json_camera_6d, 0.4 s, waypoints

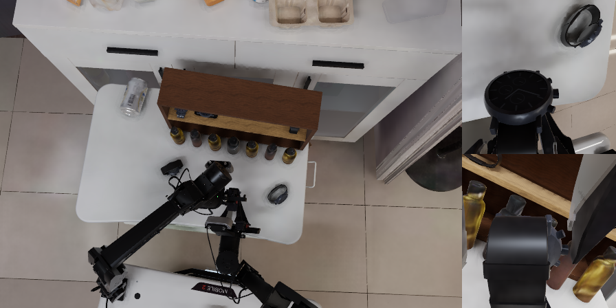R 13 141 1280, 14 -96 26, 91 2 -41, 21. L -11 131 1230, 40 17 90, 91 2 -41, 44. Camera 1394, 0 -22 -98
{"right": {"position": [0.013, 0.141, 1.280], "rotation": [-0.386, -0.294, -0.874, 0.912, 0.020, -0.410], "gripper": 0.021}, "left": {"position": [-0.011, 0.131, 1.230], "rotation": [0.093, -0.984, 0.149, 0.910, 0.023, -0.414], "gripper": 0.044}}

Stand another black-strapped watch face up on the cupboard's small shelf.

{"right": {"position": [0.013, 0.141, 1.280], "rotation": [-0.387, -0.292, -0.875, 0.912, 0.021, -0.410], "gripper": 0.000}, "left": {"position": [-0.010, 0.131, 1.230], "rotation": [0.094, -0.985, 0.146, 0.908, 0.025, -0.417], "gripper": 0.039}}
